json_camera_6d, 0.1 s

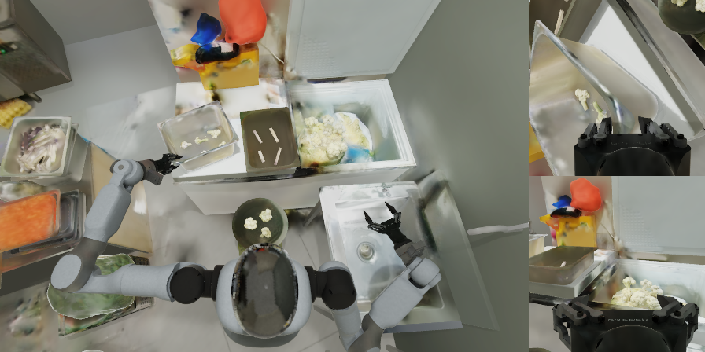R 461 125 1077, -35 -75 56, 93 -32 15, 102. L -394 -71 1199, 35 -21 91, -40 85 35, 41. Camera 1212, 1 -37 -93
{"right": {"position": [0.461, 0.125, 1.077], "rotation": [-0.067, -0.581, -0.811, 0.933, -0.324, 0.155], "gripper": 0.102}, "left": {"position": [-0.394, -0.071, 1.199], "rotation": [0.848, 0.484, -0.215, -0.396, 0.849, 0.351], "gripper": 0.041}}

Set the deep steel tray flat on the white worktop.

{"right": {"position": [0.461, 0.125, 1.077], "rotation": [-0.067, -0.581, -0.811, 0.933, -0.324, 0.155], "gripper": 0.102}, "left": {"position": [-0.394, -0.070, 1.202], "rotation": [0.848, 0.484, -0.214, -0.395, 0.848, 0.353], "gripper": 0.000}}
